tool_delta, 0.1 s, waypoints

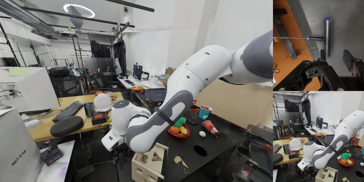R -75 517 309, -4 100 -2, 100 4 4, 35. Camera 564, 0 35 94, 100 -1 0

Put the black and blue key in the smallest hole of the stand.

R503491518501502498501
